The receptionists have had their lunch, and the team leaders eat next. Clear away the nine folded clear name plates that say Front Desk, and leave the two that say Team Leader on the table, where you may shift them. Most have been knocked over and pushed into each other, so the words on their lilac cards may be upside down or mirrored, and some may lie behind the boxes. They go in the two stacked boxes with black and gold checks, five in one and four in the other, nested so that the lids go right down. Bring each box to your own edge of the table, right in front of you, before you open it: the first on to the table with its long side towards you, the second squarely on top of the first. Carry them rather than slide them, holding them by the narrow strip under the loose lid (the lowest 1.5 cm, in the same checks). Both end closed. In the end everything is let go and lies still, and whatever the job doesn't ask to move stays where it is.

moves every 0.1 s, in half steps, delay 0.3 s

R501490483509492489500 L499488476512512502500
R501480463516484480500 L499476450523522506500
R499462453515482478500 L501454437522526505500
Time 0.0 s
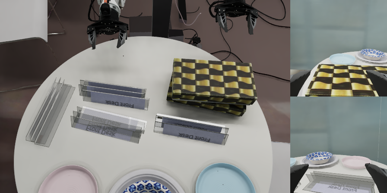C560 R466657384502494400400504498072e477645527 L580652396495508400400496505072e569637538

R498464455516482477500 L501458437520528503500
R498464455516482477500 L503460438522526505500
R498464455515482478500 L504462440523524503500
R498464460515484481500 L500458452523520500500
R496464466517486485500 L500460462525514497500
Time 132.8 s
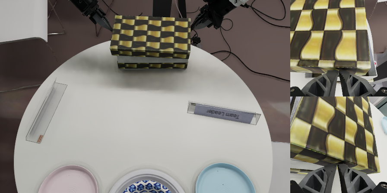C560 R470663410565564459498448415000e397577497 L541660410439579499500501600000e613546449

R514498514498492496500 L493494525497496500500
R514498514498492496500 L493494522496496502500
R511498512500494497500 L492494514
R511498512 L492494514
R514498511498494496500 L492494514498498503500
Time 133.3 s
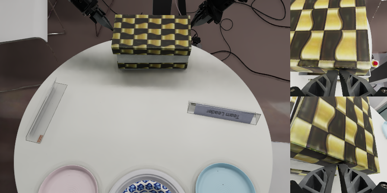C560 R471663411567563461501446416000e397577497 L541661414441580494495505600000e615545453

R513496513498494496500 L493494515
R513498513498494496500 L492494517499498502500
R514498511500494497500 L493494512
R513498510 L492494507
R512496507 L492494501
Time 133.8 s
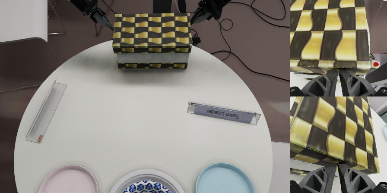C560 R471663412569562462503444417000e397577497 L541660417441580491493506600000e616544455

R513494506 L493494499
R513494506 L493494499
R513494506 L493494499
R513494506 L493494499
R512494504 L493494499
R513494506 L493494499
R513494506 L493494499
R512494504 L493494499
R512494504 L493494499
R513494506 L493494499
R513494506 L493494499
R512496504 L493496499498500503500
R512496504 L492498501
R512500504498498496500 L490502503496500502500
R512504504497498495500 L492504504
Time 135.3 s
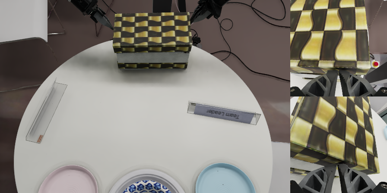C560 R471664413569562462504445417000e397577497 L541660418441580491493506600000e616544456

R513512506498496496500 L493510505
R513518506 L492516504498500503500
R514514508 L493512502
R516508512 L496506505
R518502512 L498500506
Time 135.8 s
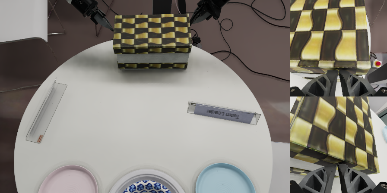C560 R471666412569561461504443418000e397578496 L541663419441580489492508599000e616545455

R520500513 L499498507
R518508512 L498506506
R517516511 L496514505
R515524510497498498500 L495524503498500503500
R512528507 L493530499496500505500
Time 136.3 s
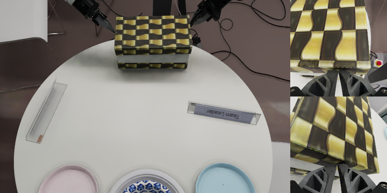C560 R472668413569561461504443418000e397579494 L542665420441580488492509599000e617547454

R511530509496498499500 L492536501492500507500
R511528506493496502500 L490538500489500507500
R511522509496496502500 L492528504494500508500
R511514509497498500500 L490516503495500506500
R511506512 L492506504
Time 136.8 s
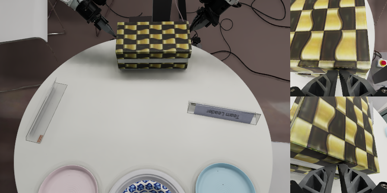C560 R472675413568560459505439421000e396582492 L542674420440579484492513599000e618552450

R512502517 L491500508
R513500516 L493496509
R512500517 L493496509
R506500512501498498500 L497498508
R500500510500500500500 L499498504502502501500
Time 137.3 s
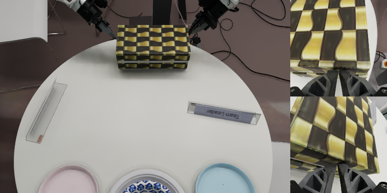C560 R472678414567560457507437422000e396583491 L542678421439577482491516598000e618557448

R491500505 L508498503
R482498503 L518496499
R466478501503502502514 L532476492503502500514
R453458495505506504513 L541454484503504500513
R452428487502506501529 L547430473500504500529e517456565
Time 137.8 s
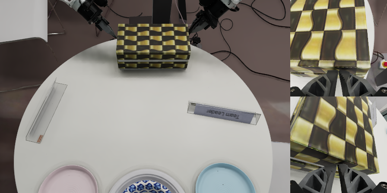C560 R472677416568560457507437423000e397581492 L543677422438577483492515599000e619556449

R450416489502506501521 L550420473503504500521e515452571
R449410487502506501532 L550414469502504501531
R450410489503506500522e522442540 L552414467502504501521
R449410487502508501532e524442534 L553414468502504501530
R449416493503506502521 L550414469500506500521
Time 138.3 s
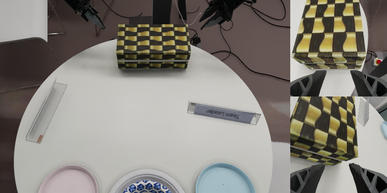C560 R461663416566562458504441419035e399572502 L553663419437577490497510599036e621547461

R468448495502504501512 L533450478498502499511
R483484492 L513486487
R494500498
R494498498
R494498498
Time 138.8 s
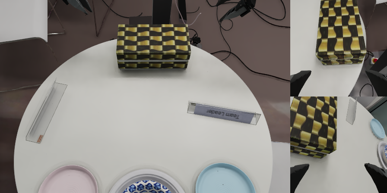C560 R452645414565563457500443418071e403562510 L562645413435576493500509600071e620539471

R494498498
R496500499
R496500499
hold
hold
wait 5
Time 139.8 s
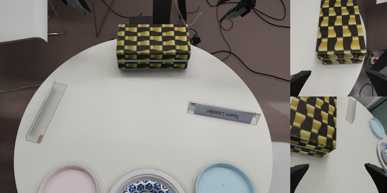C560 R451645414564563456500443418071e403562510 L562645413436576493500509600071e620539471

hold
hold
hold
hold
hold
